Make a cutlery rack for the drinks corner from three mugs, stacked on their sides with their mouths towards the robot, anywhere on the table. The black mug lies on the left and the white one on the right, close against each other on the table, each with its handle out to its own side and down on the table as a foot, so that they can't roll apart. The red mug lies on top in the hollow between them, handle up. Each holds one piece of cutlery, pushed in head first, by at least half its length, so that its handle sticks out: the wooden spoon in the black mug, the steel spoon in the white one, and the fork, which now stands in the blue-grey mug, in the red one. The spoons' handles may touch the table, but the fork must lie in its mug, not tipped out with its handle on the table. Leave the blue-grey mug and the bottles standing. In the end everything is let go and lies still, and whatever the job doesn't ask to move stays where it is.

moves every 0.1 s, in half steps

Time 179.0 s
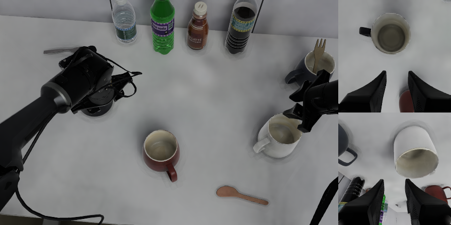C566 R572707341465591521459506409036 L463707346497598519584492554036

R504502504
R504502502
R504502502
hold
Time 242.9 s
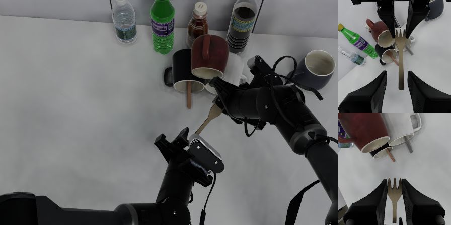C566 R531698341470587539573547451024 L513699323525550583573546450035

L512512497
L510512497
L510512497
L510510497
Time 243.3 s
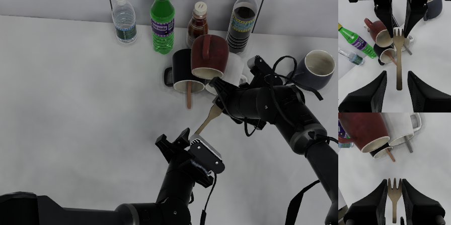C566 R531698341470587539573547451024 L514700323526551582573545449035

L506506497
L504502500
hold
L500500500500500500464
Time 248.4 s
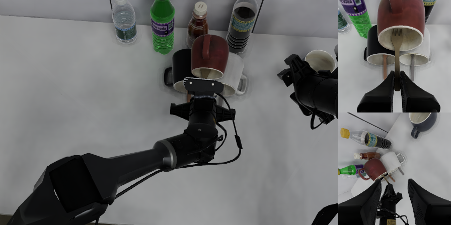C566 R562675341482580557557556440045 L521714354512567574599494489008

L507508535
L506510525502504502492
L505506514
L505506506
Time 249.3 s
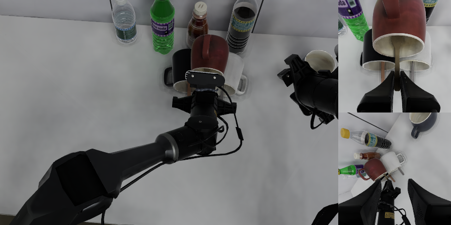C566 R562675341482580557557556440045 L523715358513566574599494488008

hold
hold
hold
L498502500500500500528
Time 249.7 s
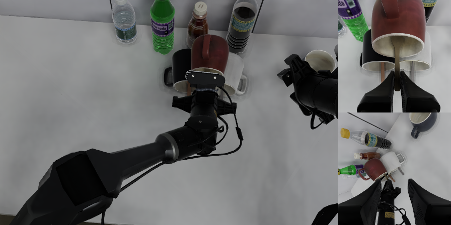C566 R562675341482580557557556440045 L523715358513566574599495488012

L498500500500500500528
L498500500500500500520
hold
hold
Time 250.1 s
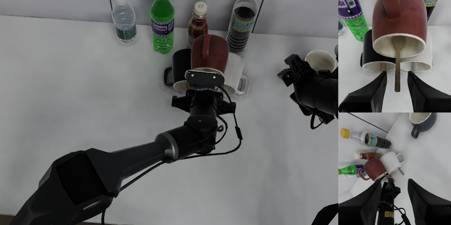C566 R562675341482580557557556440045 L522716358513566574599495488035

hold
hold
L500476482
L497454466
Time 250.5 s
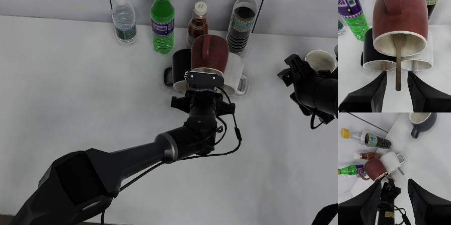C566 R562675341482580557557556440045 L522715357513566574599495487035

L487422447500496500500
L475396432500492498500
L461396433500488500500
L454408440498486500500
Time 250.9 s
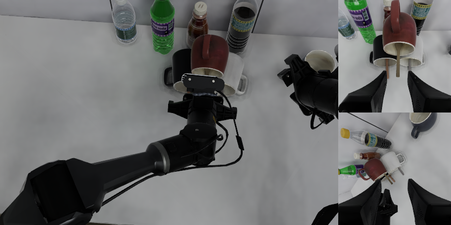C566 R562675341482580557557556440045 L519700348512565575599494489035

L457434454498488500500
L462452463496490500500
L476474476498492500500
L485486485498494500500
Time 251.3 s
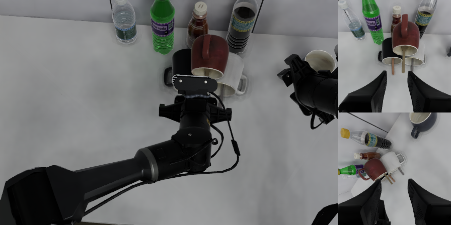C566 R562675341482580557557556440045 L515693344509565575600494493035

L491494491
L493496493
L493494493
L493494493
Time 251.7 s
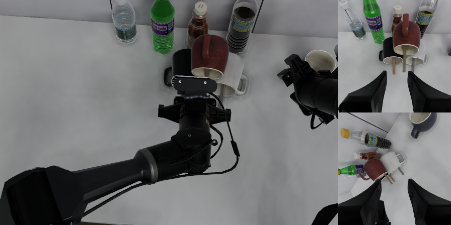C566 R562675341482580557557556440045 L514693343508566575600495493035

L495494494
L498496496
hold
hold
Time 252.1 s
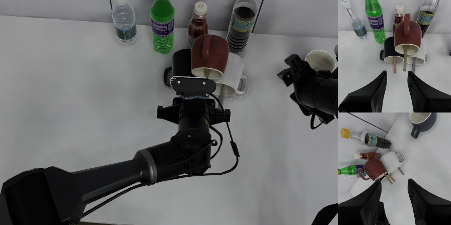C566 R562675341482580557557556440045 L514692343508566575600495494035

hold
hold
hold
hold
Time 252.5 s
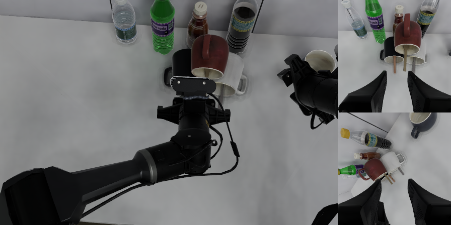C566 R562675341482580557557556440045 L514692343508566575600495494035

hold
hold
hold
hold
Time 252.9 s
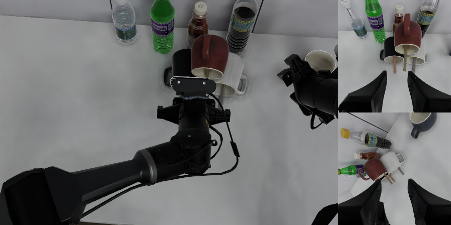C566 R562675341482580557557556440045 L514692343508566575600495494035

hold
hold
hold
hold
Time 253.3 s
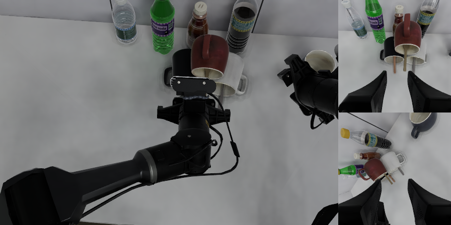C566 R562675341482580557557556440045 L514692343508566575600495494035

done
